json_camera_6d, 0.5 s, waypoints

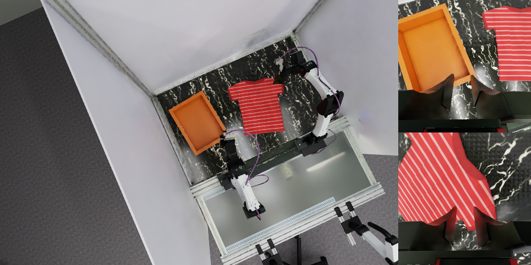R 523 -359 1284, -62 5 78, 39 -84 37, 35. L 155 15 1127, -13 -79 60, 99 -15 1, 33. Camera 1354, -1 -7 -100
{"right": {"position": [0.523, -0.359, 1.284], "rotation": [-0.678, -0.536, -0.503, 0.395, -0.843, 0.366], "gripper": 0.035}, "left": {"position": [0.155, 0.015, 1.127], "rotation": [-0.087, -0.592, -0.801, 0.988, -0.152, 0.005], "gripper": 0.033}}

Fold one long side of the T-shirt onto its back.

{"right": {"position": [0.564, -0.270, 1.284], "rotation": [-0.488, -0.771, -0.409, 0.861, -0.502, -0.080], "gripper": 0.035}, "left": {"position": [0.155, 0.015, 1.127], "rotation": [-0.086, -0.592, -0.801, 0.988, -0.152, 0.006], "gripper": 0.034}}
